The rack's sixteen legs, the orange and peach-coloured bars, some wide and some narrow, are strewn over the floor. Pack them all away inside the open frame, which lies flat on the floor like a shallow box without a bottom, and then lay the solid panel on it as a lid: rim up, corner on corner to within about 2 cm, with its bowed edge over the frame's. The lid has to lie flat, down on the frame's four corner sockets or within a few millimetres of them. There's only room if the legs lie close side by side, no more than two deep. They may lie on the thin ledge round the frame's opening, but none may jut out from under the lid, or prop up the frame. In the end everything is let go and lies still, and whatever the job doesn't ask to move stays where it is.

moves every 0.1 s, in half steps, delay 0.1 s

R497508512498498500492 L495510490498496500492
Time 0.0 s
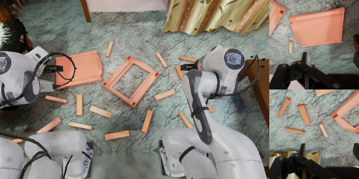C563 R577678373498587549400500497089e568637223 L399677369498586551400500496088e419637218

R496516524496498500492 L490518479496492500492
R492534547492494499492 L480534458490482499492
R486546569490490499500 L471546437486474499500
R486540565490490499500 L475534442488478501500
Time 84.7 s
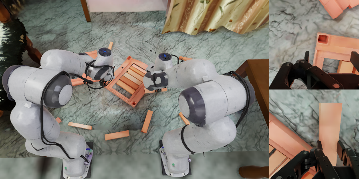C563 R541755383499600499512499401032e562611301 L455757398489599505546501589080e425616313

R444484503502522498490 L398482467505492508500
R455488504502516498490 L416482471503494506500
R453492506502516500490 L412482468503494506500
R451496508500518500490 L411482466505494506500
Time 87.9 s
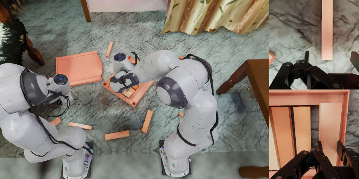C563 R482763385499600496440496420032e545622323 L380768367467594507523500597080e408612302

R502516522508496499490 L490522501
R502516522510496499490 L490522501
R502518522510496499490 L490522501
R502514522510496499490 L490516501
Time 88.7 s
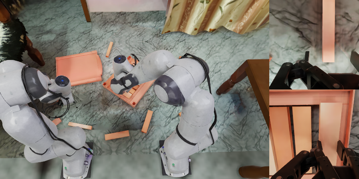C563 R482767385500600496440497420032e544624325 L380772367467594507522501597080e406615308

R502500520508498499490 L492500501
R504500520508496499490 L492500501
R504500520508496499490 L492500499
R502500520508496499490 L492500499
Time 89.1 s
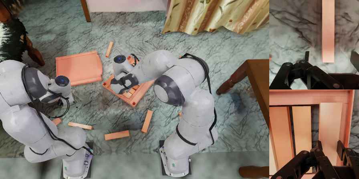C563 R482767385500600496440497420032e544624325 L379772367467594507522501597080e406615308

R502500520508496499490 L492502499
R502500520508496499490 L494502499
R502500518508496499490 L494502499
R504500518508496499490 L494502499
R503500516506496501490 L494502499
R503500514506496501490 L496502500
R503500514506496501490
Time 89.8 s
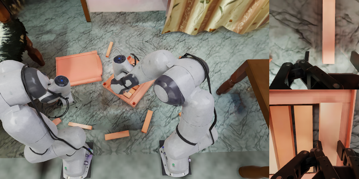C563 R482767386500600497440498420032e544624325 L379772367467594507522500598080e405615308

R503500514506496501490
R503500514506496501490
R503500512506496501490
R503502510
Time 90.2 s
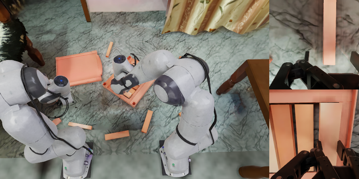C563 R482766387500600499441499419032e544624325 L378772367467594507522500598080e405615308

R504502504
R504502504
R504500502
R504500502
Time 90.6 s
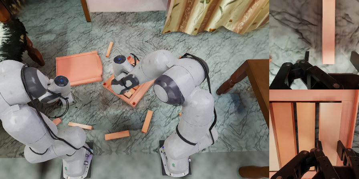C563 R482767387500600500442499419032e544624325 L379772368467594507522500598080e405615308

R504500502
R504504504 L498502500
R503508506 L498506500
R501516506 L498506500500500502460
R499522506 L498504500500500502460
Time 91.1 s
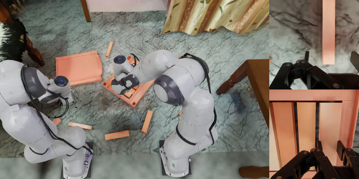C563 R482767388500600500442500419032e544624326 L379772367467594507523500597080e405615308

R499522506 L500504500500500500460
R497520506 L500502500500498500460
R497512506500500500514 L500502500502498500460
R497504506500500498513 L500502500502498500461
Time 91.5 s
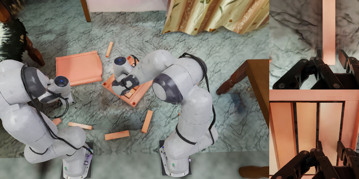C563 R483770388500600500442500419032e543625328 L379773367467594507523501597034e405615309

R497500506500500498513 L500502500502498500470
R500498504500500498510 L500502500500498500478
L500502500500498500478
L500502500500498500478
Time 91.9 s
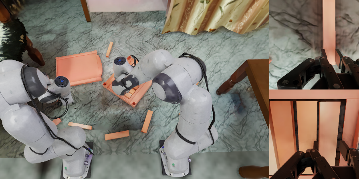C563 R482771388500600500442500419045e543626328 L379773367467594508523500597022e405615309

hold
hold
hold
hold
hold
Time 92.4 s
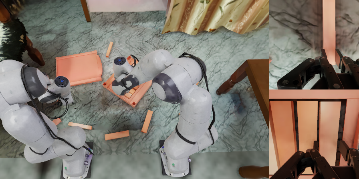C563 R482771389500600500442500419045e543626328 L378773367467594508523500597022e405615309

R500486500 L500486500
R498472500 L500472500
R510446505 L502442500
R521424508500498502500 L502410500
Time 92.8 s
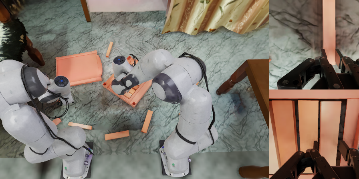C563 R482770389501600500441500419045e543626328 L378773368467594507521500598022e405615308

R541420514500496502536 L518392504500494502490
R559424517500494502536 L538384503502484504490
R559440511498494504535 L550396498502480504490
R567454510497492506524 L570418504500472504490
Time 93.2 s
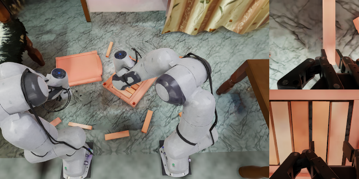C563 R486763394502600501442503419057e545623325 L378764372468595505516500599022e409612301

R576466509495492506511 L581440511498464502490
R560474499495494506500 L564462506498472502490
R568478502495494506500 L567476518500466502490
R572478506495492506500 L570482526500460500490
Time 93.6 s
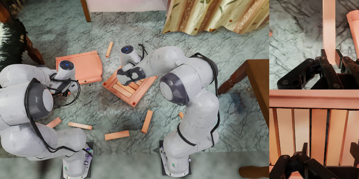C563 R496759400503600502444503417080e550621324 L389755375466594500499500600022e415610294

R558478497497492508500 L554488521498466498490
R566480504497492508500 L564494530496464498490
R572480506497492506500 L571500534496458498490
R556480499497494506500 L558502527496466498490
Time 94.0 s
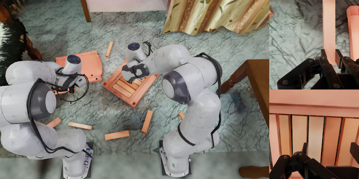C563 R505758405503600501446502416080e553621325 L397752380466594495481498598022e417611296

R564482504497494506500 L569504532496464498490
R570482508497492508500 L575504535494458497490
R554482501497492508500 L560500525494466497490
R562482507497492508500 L567498532494464497490
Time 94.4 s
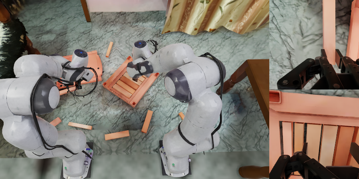C563 R515758409503600501448502415080e555621326 L406753385467594489463498593022e418612303

R565482512497492506500 L575500535496458498490
R550480506499494506500 L560498525496466498490
R557480513499494508500 L570498530494464497490
R561480519499492508500 L577498533494458495490
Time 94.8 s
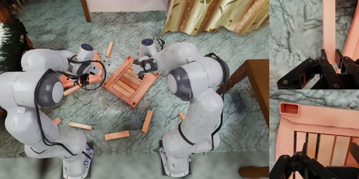C563 R524758413503600501450502413080e558621327 L414753390470594484447497585022e419615310

R547480514497492508500 L564496524494466495490
R554482521497492508500 L572496530494464497490
R558484525497492508500 L577498533494458497490
R541488518497494508500 L564496524496466498490
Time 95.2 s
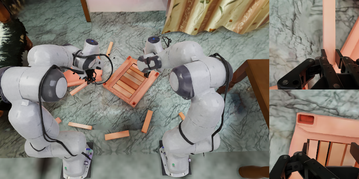C563 R534757417504600501453503412080e560621327 L423753395474594478432498573022e420617316

R548492522497494508500 L574496531496464496490
R554496527497492510500 L579496533494460495490
R540498522497492510500 L564494524494468495490
R550500528497492510500 L572492530494464495490
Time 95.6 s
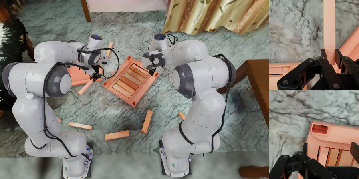C563 R543756421504600501455503411080e563621328 L432754400478594474419497559022e421621322

R555502535497492510500 L581494533494458495490
R538502527497494510500 L568492526494466495490
R545502532497494510500 L576492531494464495490
R551502535497492510500 L583492535494460495490
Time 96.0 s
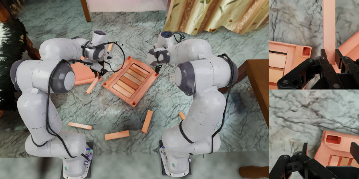C563 R552756426504600501457503410080e566623330 L440754405484594471410498543022e423625328

R536500527497492510500 L568492526496468496490
R545500532497492510500 L574492531496466496490
R551500537497492510500 L581492533494460495490
R538500529499494510500 L566490524494468495490
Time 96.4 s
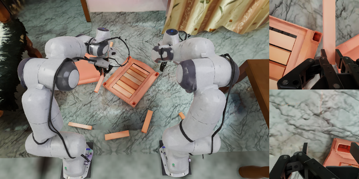C563 R561756430505600501459502409080e568624332 L449754410489594469404498526022e425629333

R545500534499494510500 L573490533494464495490
R553502537499492512500 L581490537494460495490
R538502529499492512500 L568488528496468496490
R547502534499492512500 L573488533496466496490
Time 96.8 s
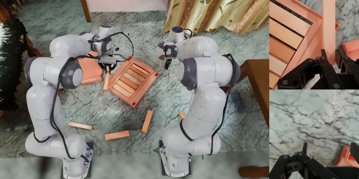C563 R570756435505600501461502408080e571626335 L458754415496594467400498507022e427633337

R553502539499492510500 L581490535496460496490
R535500531499492510500 L566488528496468496490
R543500536499492510500 L571488532496466496490
R551500541499492512500 L579488537494462495490
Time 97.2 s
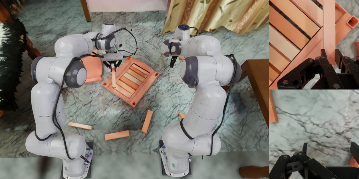C563 R579756440505600500463502407080e574629338 L467755420502595468401498489022e429637341

R537500533499492512500 L564486530494468495490
R547500538499492512500 L571488536496466496490
R552502543499492512500 L579488541496462496490
R537502535501492512500 L566486530496470496490
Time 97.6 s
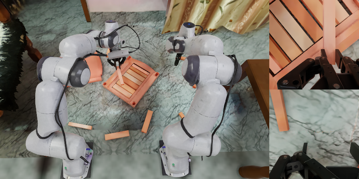C563 R587756444505600500465501406080e577632341 L476755425508594468404499471022e432642344

R545502540501492512500 L573486535496466496490
R550504545501492512500 L579486539496462496490
R537502535501492512500 L563486532498470496490
R545504542501492512500 L571486536498466496490
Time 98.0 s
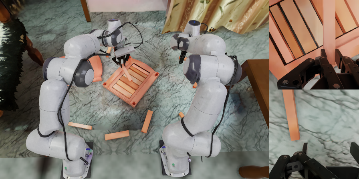C563 R596756449505600499467501405080e580636344 L485755431514594470411499453022e434647347

R552506545501490512500 L579488541498462496490
R537506537501492512500 L565486534498470496490
R544510544501492512500 L573490540500468496490
R550516547501492512500 L580494545500462496490
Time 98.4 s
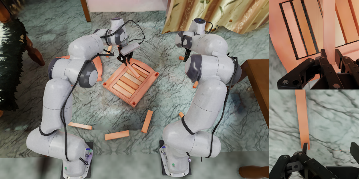C563 R605757453505600499470500405080e583641347 L493755435519594473421498439022e437651349

R537514539503492512500 L567494538500470496490
R542526544503492512500 L569502538501470494490
R543534542503490512500 L567506538501472494490
R531530537503492512500 L555504533503476494490
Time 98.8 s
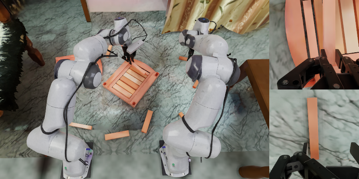C563 R613760457505600499471500404080e587647351 L501756440523594476433498426022e441657351

R523538532503492512500 L548514528502484496490
R512540527503494512500 L538520523502488496490
R504538522503494510500 L534522519503492494490
R500528518503494510500 L529516517503494494490
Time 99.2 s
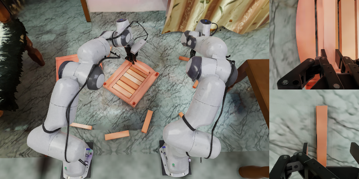C563 R618766460504600498473500404080e589654354 L506761443525594479440498420022e443662352

R497522516503494510500 L525512514501496494490
R497518514505494510500 L523506514
R495516514505496510500 L523502514
R495516512505496510500 L521502512
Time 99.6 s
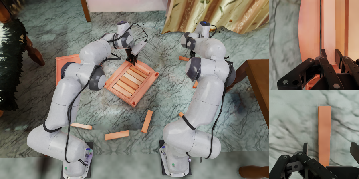C563 R618770461504600497473499404080e590658356 L507765444526594479442498419022e444666353

R495514514505496510500 L521500508
R495514514507496509500 L521500508
R495516514507496509500 L521500508
R497510516507496509500 L521494508
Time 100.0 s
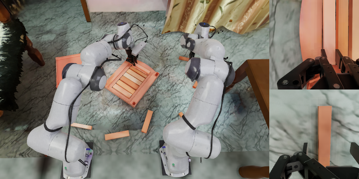C563 R618772461504600497473498404080e590659356 L507768445527594479442498419022e444668354

R497506514507496509500 L520492506
R497502516507496509500 L518492504
R497498516507496509500 L516492501
R497498516507496509500 L516492501
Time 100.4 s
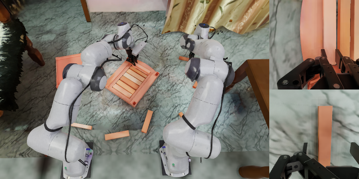C563 R618774461504600497473498404080e590660357 L508768445527594479442499419022e444669354

R495498516507496509500 L516492501
R495500514507496509500 L516492501
R495500514507496509500 L516492501
R495500514507496509500 L516492501
R495500514507496509500 L516492501
R495500514507496509500 L512492501
R495500512505496508500 L506492503
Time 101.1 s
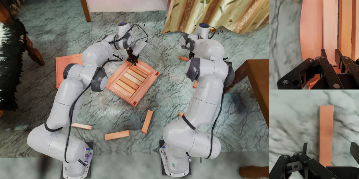C563 R618774461503600498474499403080e590660357 L509768445528594480443499418022e445670354

R497500508503498506500 L502492502
R500500504 L498492502
R498500504 L498494502
R498500504 L498494500
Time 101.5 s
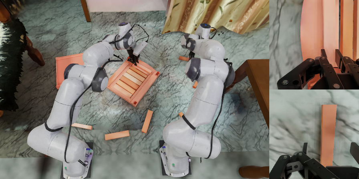C563 R618774462501600499475500403080e590660357 L510768445528594480443499418022e446670354

R498498504 L498494500
R498498504 L498494500
R498498504 L498494500
R496500504 L498494500
R496500504 L498494500
L496494500
L496496498
L498496498
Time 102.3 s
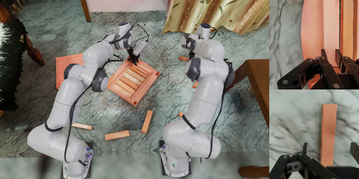C563 R618774462501600500475500403080e590660357 L510767446528594480442500418022e446670354

L498498498
L498498498
hold
hold
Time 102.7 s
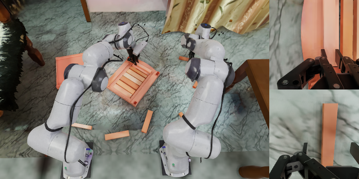C563 R618774463500600500475500403080e591660357 L510767446528594480442500418022e446670354

R500500500500500500460 L498498498500502500514
R500500500500500500460 L498498498500502500510
R500500500500500500460 L498498498500502500510
R500500498500500500460
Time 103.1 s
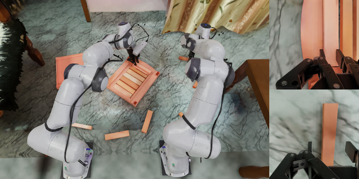C563 R618774463500600500475500403058e591660357 L510767446528594480442500419030e446670354

R500500498500500500460
R500500498500500500461
R500500498500500500470
R500500498500500500478
